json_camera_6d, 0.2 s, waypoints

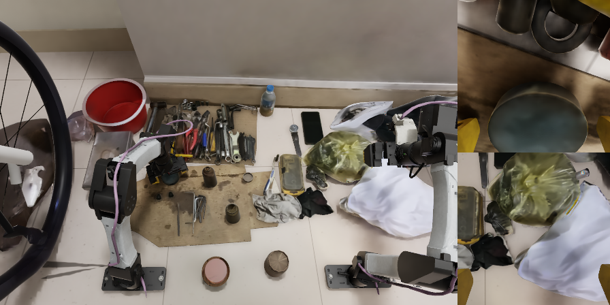R 449 10 788, -2 7 100, 100 -3 3, 94. L -230 90 1079, 1 51 86, 92 -34 19, 91. Camera 994, -1 -51 -86
{"right": {"position": [0.449, 0.010, 0.788], "rotation": [-0.031, -0.997, 0.065, 0.999, -0.029, 0.025], "gripper": 0.094}, "left": {"position": [-0.230, 0.090, 1.079], "rotation": [-0.392, -0.792, 0.469, 0.920, -0.342, 0.190], "gripper": 0.091}}

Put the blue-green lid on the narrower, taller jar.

{"right": {"position": [0.449, 0.010, 0.788], "rotation": [-0.031, -0.997, 0.065, 0.999, -0.029, 0.025], "gripper": 0.094}, "left": {"position": [-0.230, 0.091, 1.079], "rotation": [-0.388, -0.791, 0.473, 0.922, -0.339, 0.190], "gripper": 0.088}}
